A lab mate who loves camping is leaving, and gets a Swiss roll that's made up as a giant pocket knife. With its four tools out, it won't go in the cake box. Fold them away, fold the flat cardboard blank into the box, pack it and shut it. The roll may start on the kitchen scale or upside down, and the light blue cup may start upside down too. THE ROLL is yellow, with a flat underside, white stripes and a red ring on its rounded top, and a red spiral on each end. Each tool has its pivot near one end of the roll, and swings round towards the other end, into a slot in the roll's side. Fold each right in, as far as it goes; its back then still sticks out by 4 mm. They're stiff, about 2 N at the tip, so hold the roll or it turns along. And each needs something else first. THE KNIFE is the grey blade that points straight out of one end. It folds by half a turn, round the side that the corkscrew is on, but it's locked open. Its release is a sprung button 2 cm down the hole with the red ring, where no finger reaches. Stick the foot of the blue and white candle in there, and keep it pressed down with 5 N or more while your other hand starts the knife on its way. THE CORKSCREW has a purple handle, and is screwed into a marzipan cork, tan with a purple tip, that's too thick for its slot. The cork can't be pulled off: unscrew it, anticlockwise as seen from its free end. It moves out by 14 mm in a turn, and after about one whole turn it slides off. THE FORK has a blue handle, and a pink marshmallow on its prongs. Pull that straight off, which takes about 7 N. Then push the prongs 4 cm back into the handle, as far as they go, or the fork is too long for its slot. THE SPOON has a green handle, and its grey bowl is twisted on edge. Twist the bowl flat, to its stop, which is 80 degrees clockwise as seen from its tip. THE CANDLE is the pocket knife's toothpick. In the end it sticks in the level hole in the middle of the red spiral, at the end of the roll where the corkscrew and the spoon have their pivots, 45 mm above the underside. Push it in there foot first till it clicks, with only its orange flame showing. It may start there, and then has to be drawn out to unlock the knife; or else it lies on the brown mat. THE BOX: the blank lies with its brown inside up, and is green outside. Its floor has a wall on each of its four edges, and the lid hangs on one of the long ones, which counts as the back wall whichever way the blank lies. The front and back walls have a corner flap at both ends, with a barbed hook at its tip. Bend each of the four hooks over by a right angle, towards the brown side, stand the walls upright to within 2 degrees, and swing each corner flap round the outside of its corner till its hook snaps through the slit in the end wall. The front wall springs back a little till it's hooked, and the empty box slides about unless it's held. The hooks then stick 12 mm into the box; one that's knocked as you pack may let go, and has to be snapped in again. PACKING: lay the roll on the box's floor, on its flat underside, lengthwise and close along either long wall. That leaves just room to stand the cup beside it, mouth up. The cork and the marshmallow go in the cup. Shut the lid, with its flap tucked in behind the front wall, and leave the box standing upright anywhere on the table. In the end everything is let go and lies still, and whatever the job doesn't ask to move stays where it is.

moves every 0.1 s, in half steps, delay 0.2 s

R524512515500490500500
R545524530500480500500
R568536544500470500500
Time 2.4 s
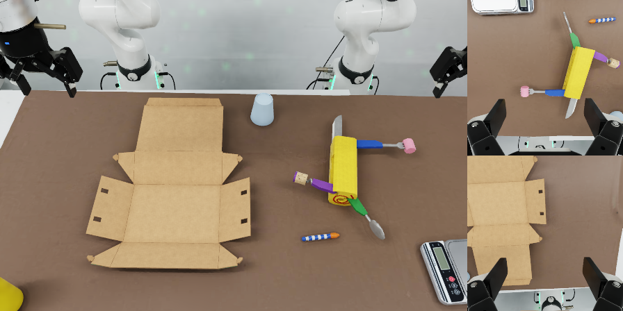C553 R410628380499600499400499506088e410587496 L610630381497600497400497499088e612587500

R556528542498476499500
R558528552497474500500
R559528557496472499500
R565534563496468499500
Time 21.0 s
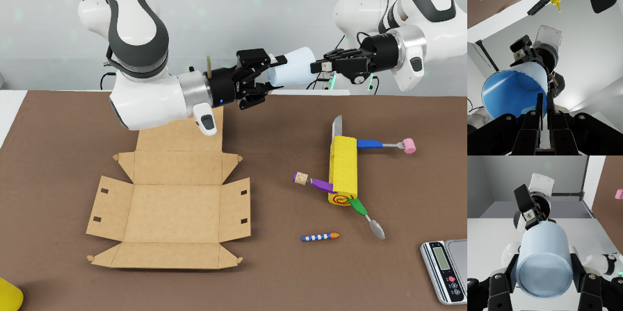C553 R527628400594499534501600500061e420593483 L539623397403506476518452414007e613587528

L494508492498502499493
L494508492
L494508492
L494508492
L494508492
L495508493
R503500503 L497508497
R505498504 L498506499
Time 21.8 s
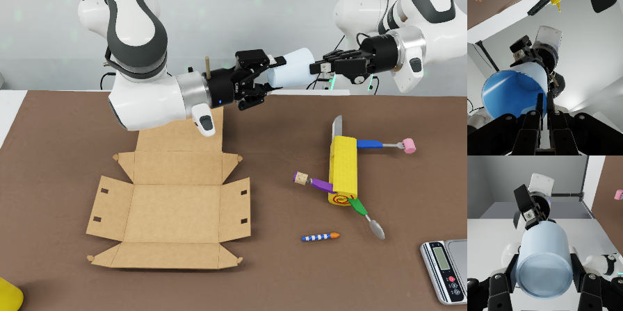C553 R527628400594499533501600500061e420593483 L538623397403506477518451415007e613587527

R506498505 L500504500
R506498505 L500504500
R506498505 L500504500
R506498505 L500504500
R506498505 L500504500
R506498505 L500504500
R506498505 L500504500
R506498505 L499504502
R505496507 L499504502
R505496507 L499504502
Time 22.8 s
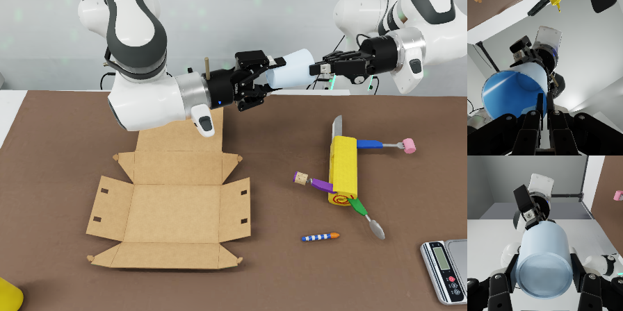C553 R527628399594499533501600500061e420593483 L538623396403506477518451415007e613587526

R505496507 L499504502
R505496507500498500527 L499504502
R505496507500498500527 L499504502
R505496507500498500527 L499504502
R503498505500498500522
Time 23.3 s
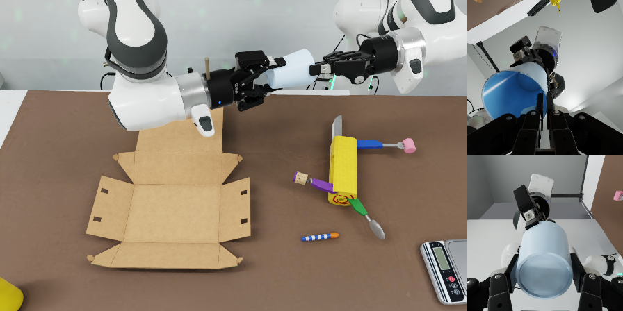C553 R527628399594499533501600500063e420593483 L538623396403506477518451415007e612587526

R496502499502500501508 L506496500
R490506494 L508488499
R486506491 L507486501
R486506491 L506486502
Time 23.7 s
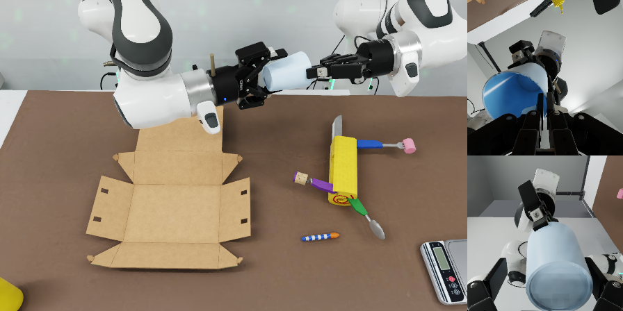C553 R529627401594499535501600499088e421593483 L537626396403507477517452414007e612587525

R486506491 L506488502
R486506491 L506488502
R486506491 L506488502
R486506491 L506490502
R488506493 L505490504
R493504496 L505490504
R472504492 L505492504
R453504487 L505492504
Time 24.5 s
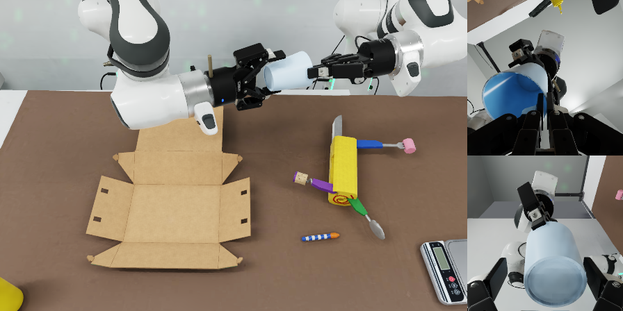C553 R528627400594499534501600500088e421593483 L538625396403507477517452414007e612587525

R436504483 L505492504
R423506483 L503492505
R422508484 L499516523502502486493
R422510487 L495540540506504468493
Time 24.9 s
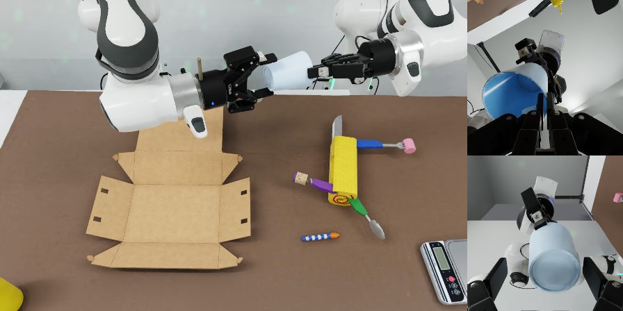C553 R522627397595499532501600500088e419593483 L538625396403507477517452414007e612587525

R424528488498496514500 L493556552508506457493
R422548490497496526500 L496558554510504454493
R427556491494496532500 L499550554509502455493
R427556491494496535492 L503552552510500457493
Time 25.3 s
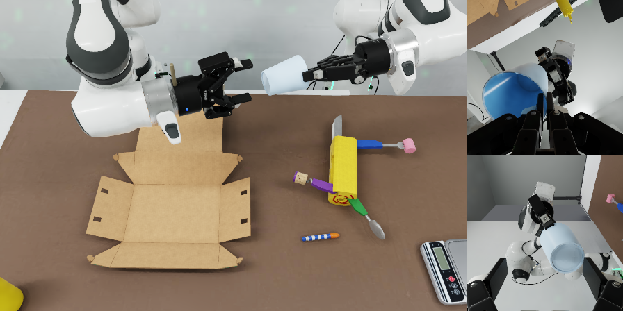C553 R510628393595501531499600500088e417593482 L536630399404518481508451413007e611587527

R424554491495498537492 L503556552510500457493
R425552489495498537492 L506558552509498458493
R424552488495500537495 L506560552508498457493
R422554487495500537500 L507560553509498455493
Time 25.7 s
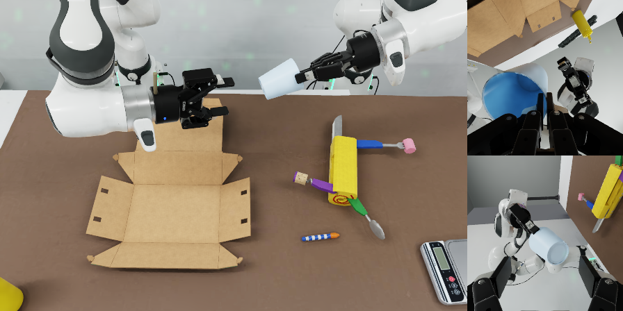C553 R499637390594517531483598498080e415593482 L534637405408537485496454411007e610588531

R425552487495500537500 L509558552508498457493
R425554487493500539500 L510556550508498457493
R423554485493502539500 L511556549506498455493
R425554487493502539500 L511556546506498455493
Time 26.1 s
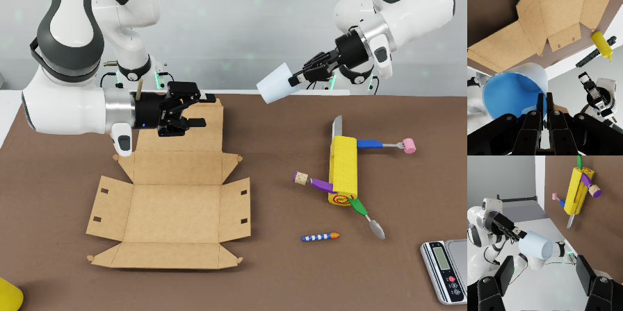C553 R487646387589534530466594497075e413593482 L532646411417554489485459410007e608589534

R423554485493502539492 L511556546506496455493
R421554486493500539492 L511556546506496455493
R422552487495500537492 L512554544505496457493
R421552486495502537500 L514552543505498457493
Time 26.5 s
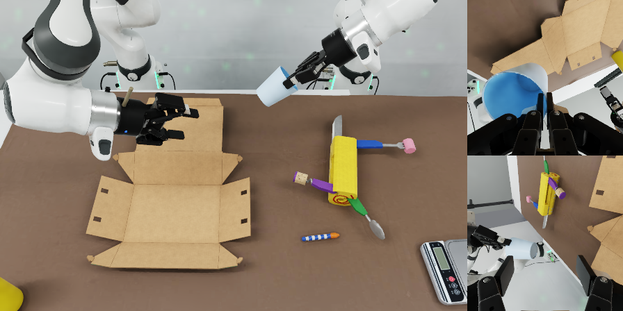C553 R476654384582550527449586495071e412593482 L531654418428570494475467409007e606589536

R420554483493502539500 L515552541503498456493
R420554483493502539500 L515550538503498456493
R420554483493502539495 L513548540505498457493
R420554483493504539495 L512544539506498455493
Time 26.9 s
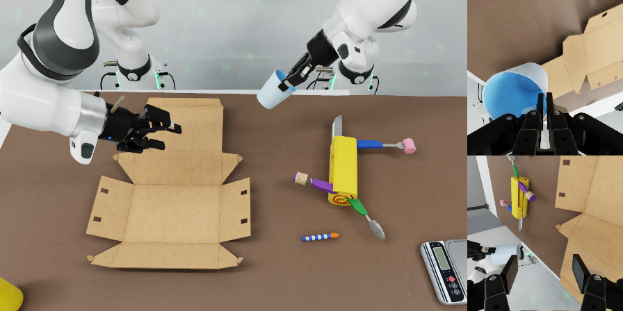C553 R464663381572565524434575494067e412593482 L530662424443582499467475409007e603590538

R422554484493504536495 L512542539505500457493
R422556484493504536500 L512542539506500455493
R419560487493504536500 L510544537506502455493
R421562488493504536500 L510544535508502457493
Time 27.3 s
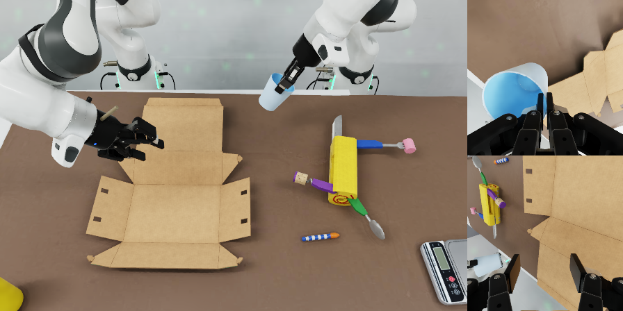C553 R452670377560578519422562494062e411593482 L529670430459591502462485409006e601591539

R422566490492504538500 L507544532508502457494
R422566490492504538500 L506546531509502458493
R424564491493504536500 L504546529509500458494
R423564493493504536500 L502550525509500461493
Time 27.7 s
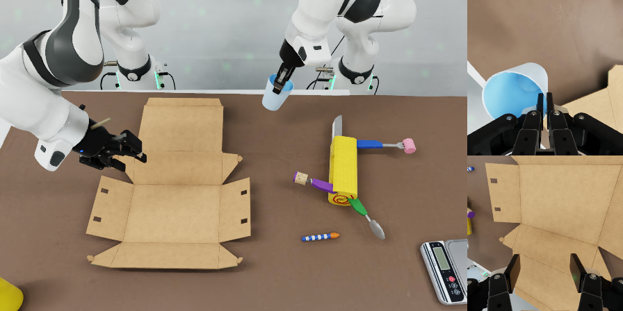C553 R440678374547588513412547495062e411593482 L529677437478597506457496410006e597591538

R423564493492504538500 L503554521508500462493
R424564491492504538500 L503554518507502467494
R424564491492504538500 L505552509505500475494
R424564491495504537500 L506550502501498483493
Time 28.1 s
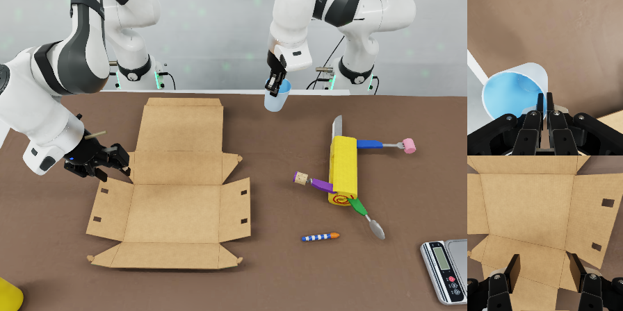C553 R428686371531595508405532497062e411593482 L528686442496599510455507411006e595590534

R425564489495504537500 L508546494499498489494
R429572488494504535500 L507550488496498492494
R435580487493504533500 L510556488496498492494
R447576492495502527500 L512554489495496493493
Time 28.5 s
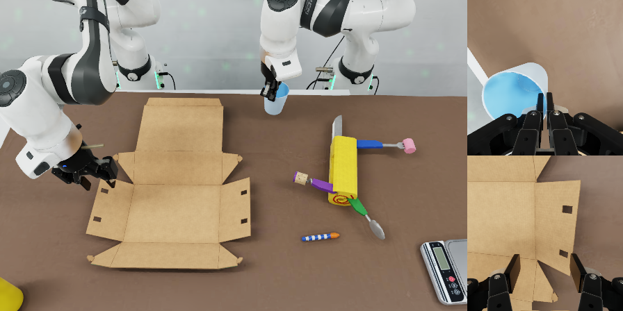C553 R417694368515599503401515500062e411593481 L528693444503599513455513412006e594589528

R469584497499500520500 L511548491495496493493
R486592501500498513500 L511540491495498493494
R495574503499496510500 L509528489494498495494
R515562504501496508500 L509526489494498495494
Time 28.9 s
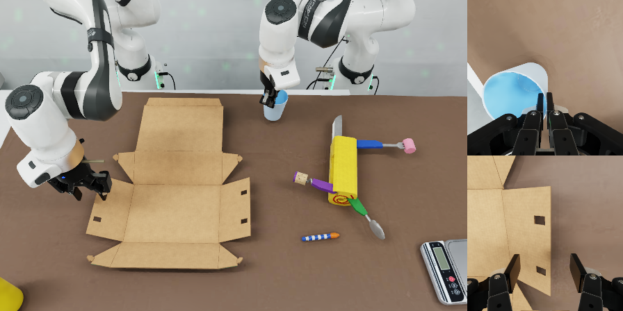C553 R410705366504600500400504503062e412595478 L528700444503599514455514412006e593589524

R532546506502496507500 L510528488492498494494
R529528506502496507500 L512532489492498494494
R520518504500496506500 L511536491495498493494
R507512504500496506500 L511528491495498493494
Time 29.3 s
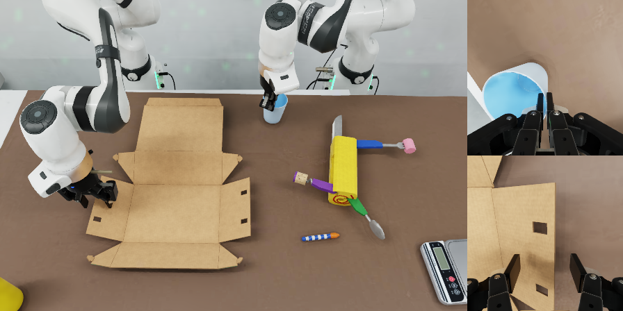C553 R412714366503600500400503503062e413597474 L528703444503599514455514412006e594589522

R499508504500496506500 L511522491495498493494
R496508505500496506500 L511522491495498493494
R496508505500496506500 L511522491495498493494
R496508505500496506500 L511522491494498495523
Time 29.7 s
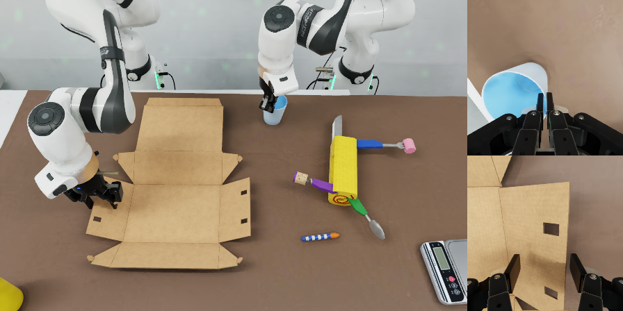C553 R414714366503600500400503503062e414597474 L528704444503599514455514412006e593589521

R496508505500496506500 L511522491495498496524
R496508505500496506500 L511522491495498496524
R498508506 L512518492497498495513
R502508504 L509512492497498495500
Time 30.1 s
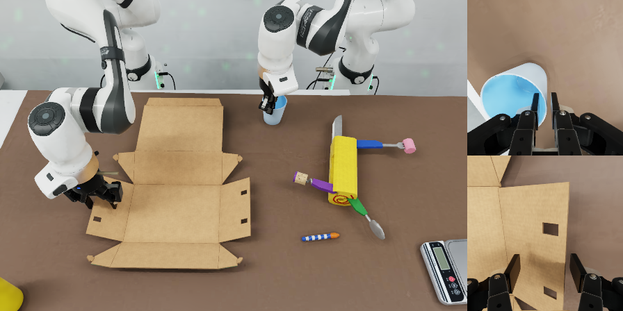C553 R413714366502600500400502502062e414597474 L528705444503599513455513411022e593589521

R503506503 L508510491494498495500
R503504503 L508508491494498495500
L509506489494498495500
L509506489494498495500
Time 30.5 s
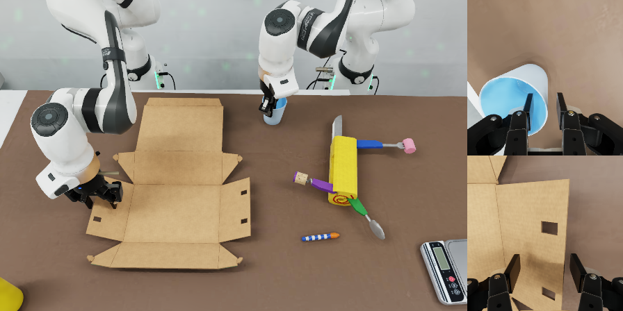C553 R413715367501600500400501501062e414597474 L528706444503599514456514411030e594588519

L509506489494498495500
L509506489494498495500
L509506489494498495500
L509506489494498495500
L506506492494498495500
L504492495
L500478497
L498464496
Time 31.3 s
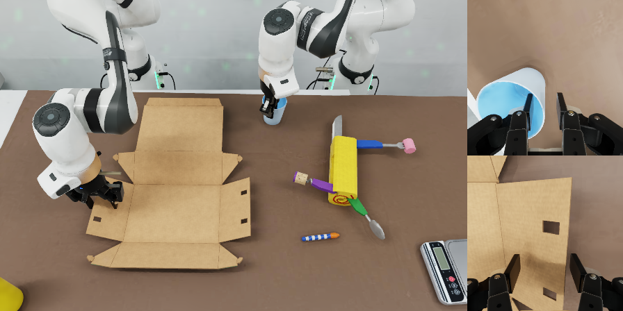C553 R413716367500600500400500501062e414597474 L529706443505599512457513411030e594588519

L500452494
L503436497
L506426500
L507410504
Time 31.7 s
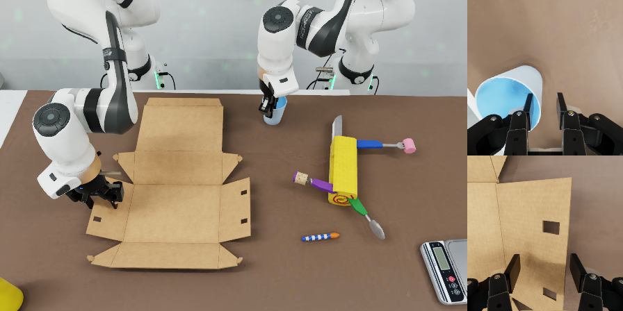C553 R413716367500600500400500501062e414597474 L528704442504599512457512411030e594588520

L506398508
L507390511
L506386515
L497420487499516502500
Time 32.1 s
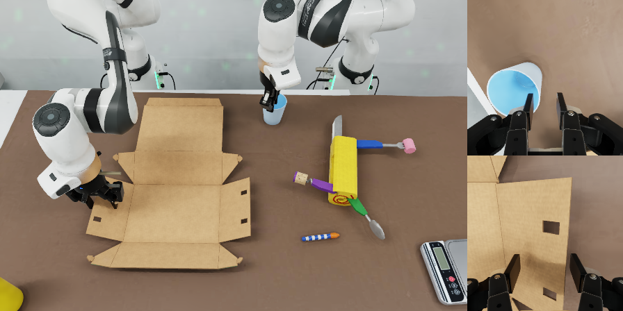C553 R413716367500600500400500501062e414597474 L528695440505599512458513410030e594589522

L491456461499530504500
L488486446499536504500
L485506427503540505507
L476518414505542507507
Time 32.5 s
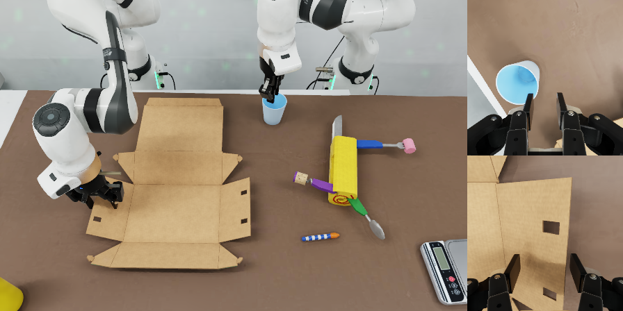C553 R413716367500600500400500501062e414597474 L528684437506599508453510412030e594589524

L468520413506542508507
L462522411507542511500
L461520410507544511500
L464518415505542509500
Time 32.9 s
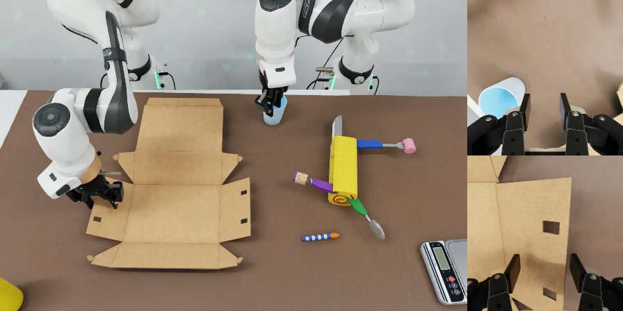C553 R413716367500600500400500501062e414597474 L527687425507600506438509422037e596588511

L463516414505542509506
L462516411504544508506
L464514415504542508506
L463516414504542508500
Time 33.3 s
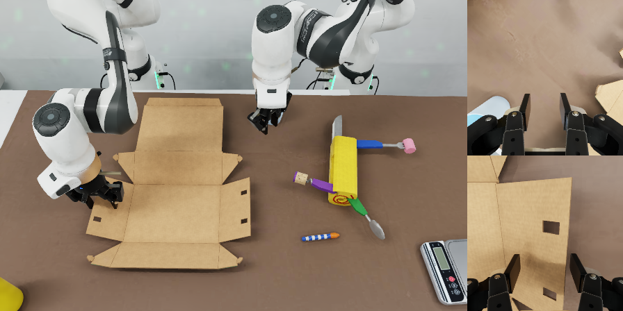C553 R413716367500600500400500501062e414597474 L524690412505600505424507436040e600590493

L461518413502544507500
L466516416502542504500
L466518414502542504500
L468518410503544503500
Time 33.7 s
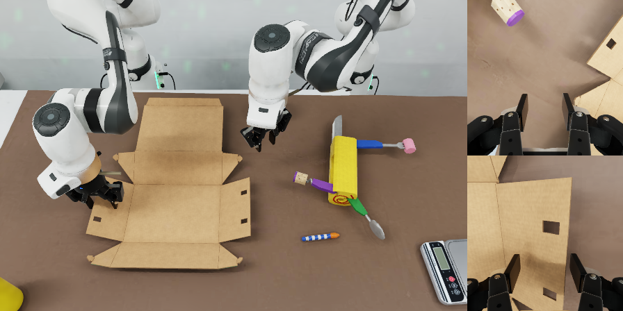C553 R413716367500600500400500501062e414597474 L520694399503600503413504451043e602596477

L473516414502542501500
L475516411502542501506
L475516408502542501506
L477512413501540498506
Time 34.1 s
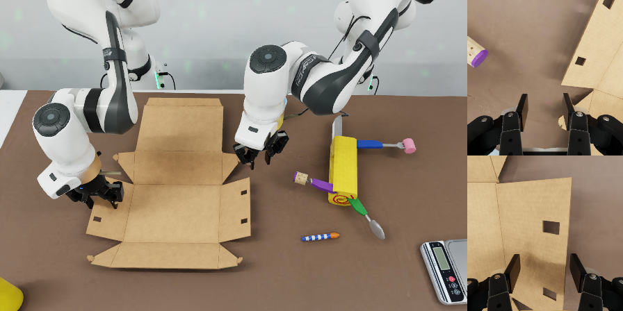C553 R413716367500600500400500501062e414597474 L516697387501600501405501469043e602604465

L476520414501540498500
L474528413501540498500
L476530423501536498500
L481542445501526498500
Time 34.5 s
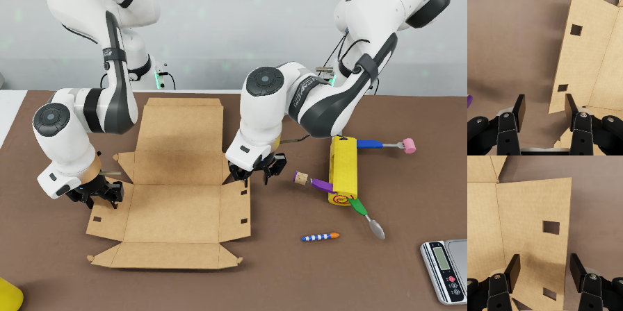C553 R413716367500600500400500501062e414597474 L513701374500600500401500487049e599612456

L487546466501518498500
L491544482503512497500
L495534488500508497500
L496518486497508497500
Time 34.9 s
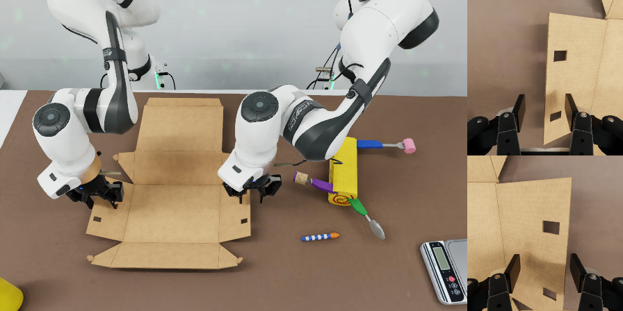C553 R413716367500600500400500501062e414597474 L511709367499600501400499498049e596621450

L490510487496506499500
L488504487497506497500
L483502489497506497500
L482502487497506497500
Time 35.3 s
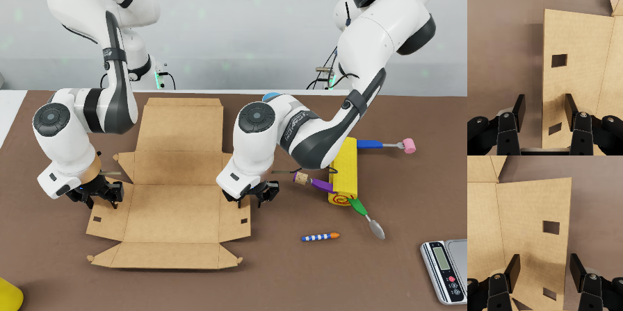C553 R413716367500600500400500501062e414597474 L510714367499600502400499499049e595624448

L482502487
L482504487
L485502487
L490498487
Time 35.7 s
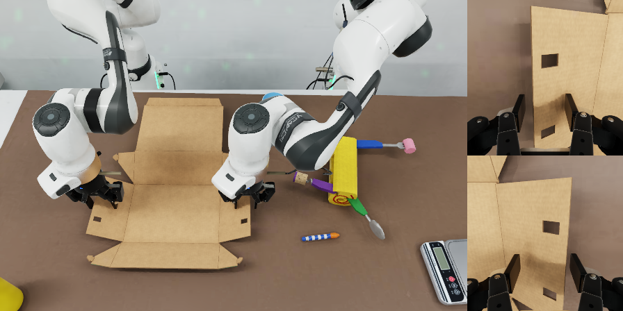C553 R413716367500600500400500501062e414597474 L507715367499600501400499500049e593625448

L494496485
L499494486
L500492487
L500492487
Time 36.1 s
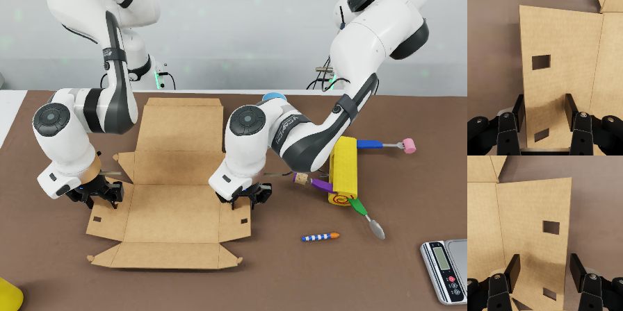C553 R413716367500600500400500501062e414597474 L506717367499600501400499500049e592626447

L499492489
L499492489
L499492489
L499492489
L501492490
L502494494
L504498498
L506500502
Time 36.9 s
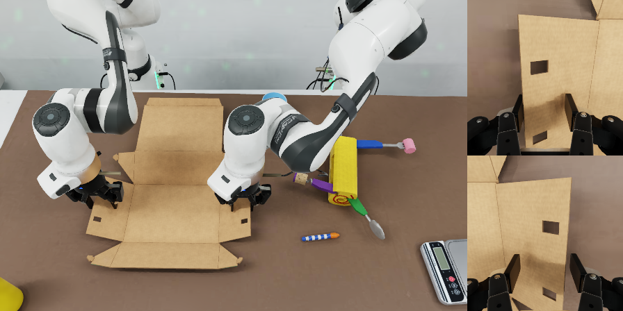C553 R413716367500600500400500501062e414597474 L505716366499600500400499500049e591626448

L506500502
L506500502
L504498501
L504498501
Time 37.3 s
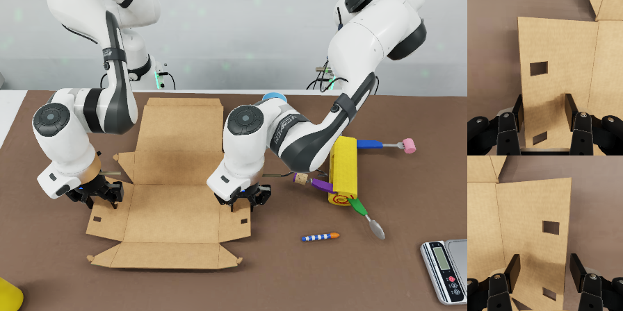C553 R413716367500600500400500501062e414597474 L505716365500600500400500501049e591627448

L503498503
L503498503
L503498503
L503498503
L503498503
L503498503
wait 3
R508496499500500500486 L494498500
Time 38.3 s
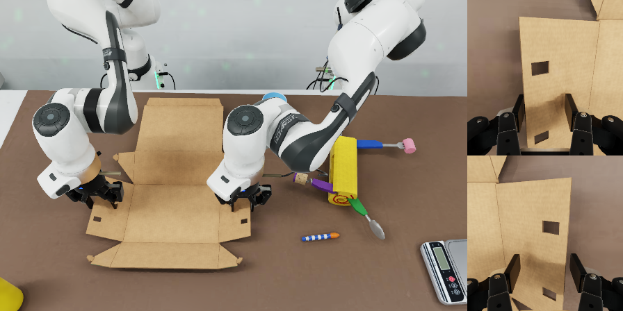C553 R413716367500600500400500501062e414597474 L506716366500600500400500502049e591627448

R516494500500500500486 L486496501
R521482500500500500481 L480486502502500501494
R528472500500500500494 L476476501502500501494
R535462498500500500490 L472470500500500503489
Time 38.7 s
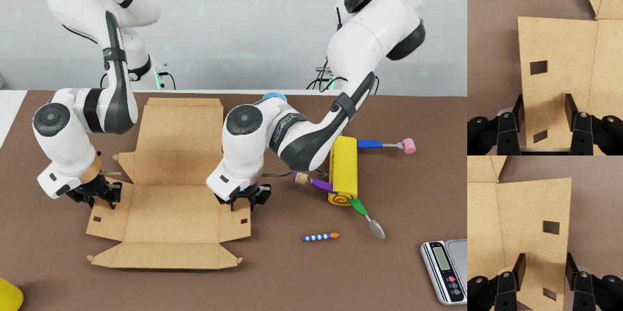C553 R413716367500600500400500501049e414597474 L505715366501600500400501502049e590627448

R546456502501500498495 L459464499499500504495
R555454507501500498490 L449466504499500504491
R562456507501500498495 L444470505500500506495
R568460510501500498490 L439476504500500506490
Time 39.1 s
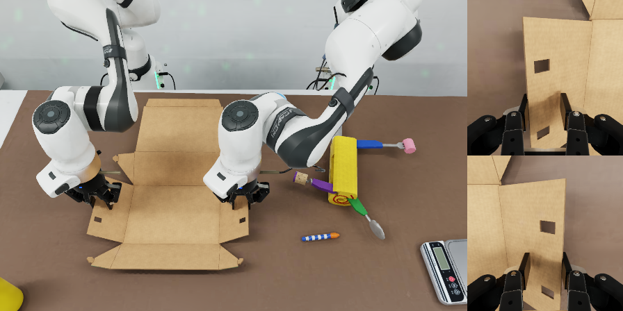C553 R414713365500600499400500501039e414597475 L504711365502600500400502502038e588627448

R572466511503498497495 L434482504502500507494
R573474512504498498490 L432492503502498507490
R573482512504498498495 L429498503502498507495
R563488512504498498495 L442506504502498507500
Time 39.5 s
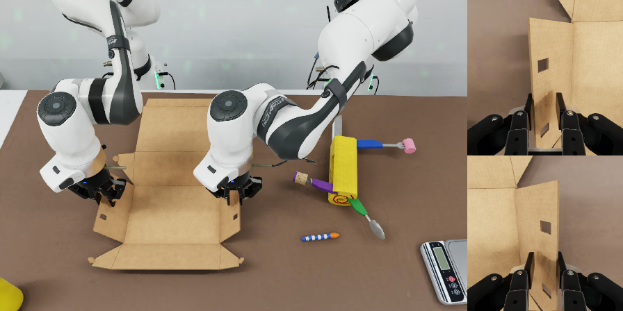C553 R419708365499600498400499502029e415596476 L500706365504600499400504502028e584629449

R556492511504500498494 L446510502502498507494
R549494510504500498495 L455510501502498507495
R546494510504500498495 L459508499502498507495
R543496510 L464506499500498506500
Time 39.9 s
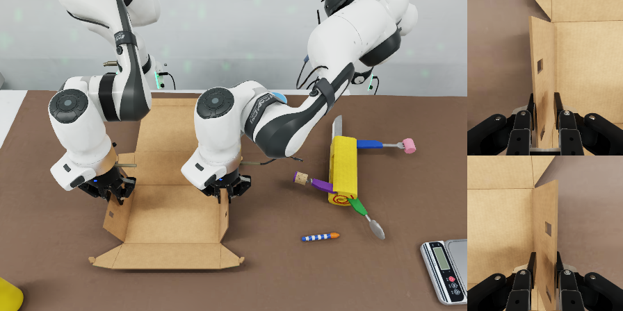C553 R425706365500600498400500501021e416596477 L494705366503600500400503502021e578633449

R542494509503500503492 L467504499500498503492
R539494509503500505492 L470504498500500500492
R531494510505500509481 L480502499500500494482
R522492508505498512488 L486500498499500492489
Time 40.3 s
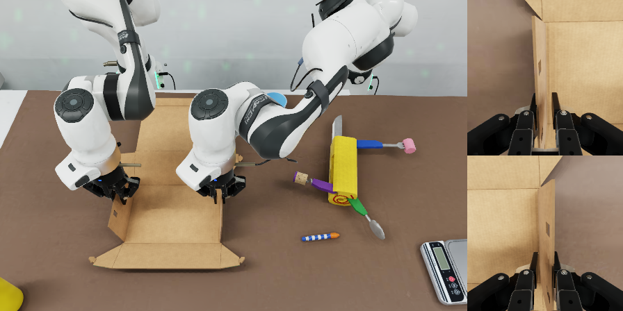C553 R427706365499600498400499502015e417596477 L491705366503600500400503502015e575636449

R518492507505498509490 L486500498500500494490
R513494503502500507500 L488502498
R510496501 L491502495
R510496501 L494500495
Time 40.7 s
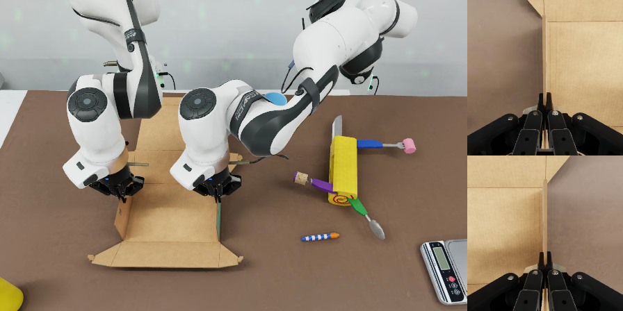C553 R429706366495600499400495501004e418596477 L490705367508600500400508501004e570640451

R513496500 L497500495
R513496500 L495500496
R513496500 L495500496
R513496500 L495500496
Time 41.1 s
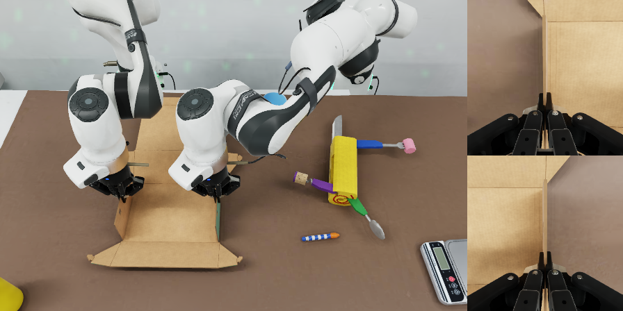C553 R428706366494600499400494501004e418596477 L490705366508600500400508502004e569641451

R513496500 L495500496
R513496500 L495500496
R510496501 L495500496
R508498499 L494500498
R507500501 L493500496
R507502501 L493502499
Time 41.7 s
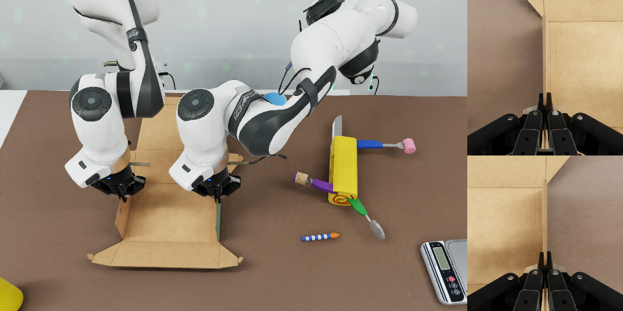C553 R429705366493600500400493502004e418596477 L490705366508600500400508502004e569642451

R507502501 L493502499
R507502501 L493500499
R507502501 L493500499
R507502501 L493500499
R504502501 L493500499
R504502501 L493500499
R504502501 L492500501
R504502501 L492500501
R504502501 L492500501
R504502501 L492500501
R504502501 L492500501
R504502501 L492500501
R502502501501500496497 L493500499500500503540
R500502500501500493497 L492500501500500503540
